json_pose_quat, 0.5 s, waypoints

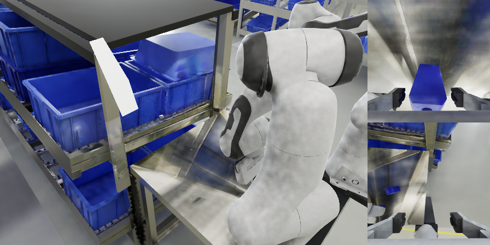R 330 -296 316, -1 -1 -100, 6 -100 0, 69. L 187 39 65, -49 0 -87, 6 -100 -3, 72. Camera -106 695 843, 58 -54 -61, -68 -73 0
{"right": {"position": [0.330, -0.296, 0.316], "rotation": [0.003, 1.000, 0.031, -0.003], "gripper": 0.069}, "left": {"position": [0.187, 0.039, 0.065], "rotation": [0.009, -0.967, -0.031, 0.254], "gripper": 0.072}}

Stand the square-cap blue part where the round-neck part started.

{"right": {"position": [0.330, -0.254, 0.275], "rotation": [0.001, 0.980, 0.201, -0.002], "gripper": 0.072}, "left": {"position": [0.195, 0.072, 0.129], "rotation": [0.054, -0.950, -0.199, 0.235]}}
